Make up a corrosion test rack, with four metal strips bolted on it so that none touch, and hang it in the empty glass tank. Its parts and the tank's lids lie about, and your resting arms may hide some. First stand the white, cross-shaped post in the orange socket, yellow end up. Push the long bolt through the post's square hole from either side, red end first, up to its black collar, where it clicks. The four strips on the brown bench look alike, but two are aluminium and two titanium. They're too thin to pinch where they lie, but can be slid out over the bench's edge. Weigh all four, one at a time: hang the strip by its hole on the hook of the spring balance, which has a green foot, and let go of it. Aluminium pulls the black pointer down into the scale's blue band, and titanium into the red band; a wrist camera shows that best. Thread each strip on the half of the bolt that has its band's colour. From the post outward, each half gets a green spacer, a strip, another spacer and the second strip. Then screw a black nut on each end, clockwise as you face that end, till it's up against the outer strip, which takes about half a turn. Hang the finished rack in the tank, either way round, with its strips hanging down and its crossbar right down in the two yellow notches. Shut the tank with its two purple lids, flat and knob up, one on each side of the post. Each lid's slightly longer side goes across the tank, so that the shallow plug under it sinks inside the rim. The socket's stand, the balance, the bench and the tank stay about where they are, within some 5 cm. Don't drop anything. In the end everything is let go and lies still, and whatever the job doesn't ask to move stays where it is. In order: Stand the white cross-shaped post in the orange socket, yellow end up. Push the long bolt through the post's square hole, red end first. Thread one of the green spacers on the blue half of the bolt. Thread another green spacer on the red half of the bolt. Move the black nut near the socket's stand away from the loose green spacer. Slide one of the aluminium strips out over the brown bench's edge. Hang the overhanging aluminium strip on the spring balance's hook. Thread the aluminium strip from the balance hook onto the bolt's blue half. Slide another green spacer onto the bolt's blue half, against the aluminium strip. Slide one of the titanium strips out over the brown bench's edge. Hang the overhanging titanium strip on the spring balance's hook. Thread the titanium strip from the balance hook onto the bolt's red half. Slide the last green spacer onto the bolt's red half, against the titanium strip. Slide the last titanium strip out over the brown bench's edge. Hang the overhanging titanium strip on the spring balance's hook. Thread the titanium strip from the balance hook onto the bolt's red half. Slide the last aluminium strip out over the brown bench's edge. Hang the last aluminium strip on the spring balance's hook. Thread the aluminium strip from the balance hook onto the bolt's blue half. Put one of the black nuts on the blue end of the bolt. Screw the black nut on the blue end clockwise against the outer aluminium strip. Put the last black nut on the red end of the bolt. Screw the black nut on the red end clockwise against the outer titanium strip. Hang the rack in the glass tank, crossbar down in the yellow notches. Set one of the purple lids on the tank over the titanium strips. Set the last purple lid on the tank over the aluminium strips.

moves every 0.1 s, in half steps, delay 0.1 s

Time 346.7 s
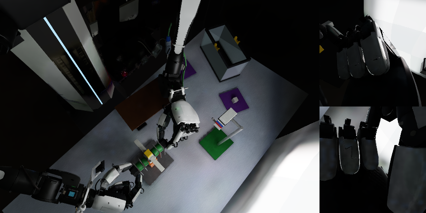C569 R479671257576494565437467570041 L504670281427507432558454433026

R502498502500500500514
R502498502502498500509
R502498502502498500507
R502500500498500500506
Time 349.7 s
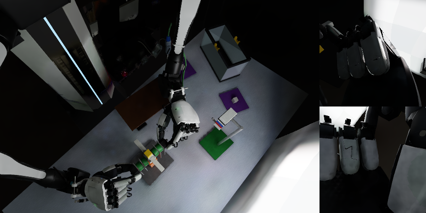C569 R478671257570495571453572551043 L504670281427507432558454433026

R502500502500500500479
R500500500500500500490
R500500500500500498490
R502500500500500498490
R502500502508500508490
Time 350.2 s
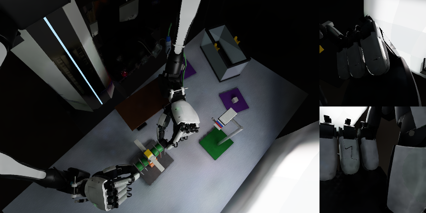C569 R479671257570495571453572551029 L504670281427507432558454433026

R502500502515500515490
R502500502519500519490
R502500500519500519490
R500500500525500525490
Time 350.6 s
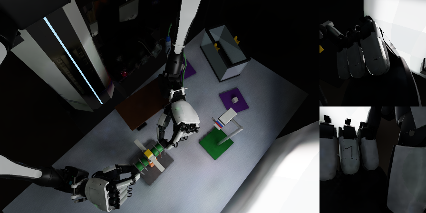C569 R479671257571494570448562558029 L504670281427507432559454433026

R500500500534500532490
R500498500536500538490
R500498498536500538490
R498498498534500536490
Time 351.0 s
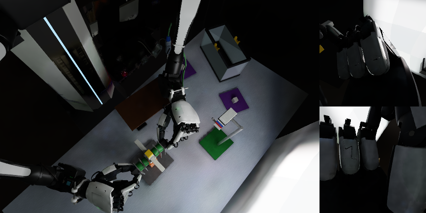C569 R479671257573492568437530571029 L504670281428507431559454433026

R498498500532500534490
R500498498532500532490
R500498500532500530490
R500498498528500530490
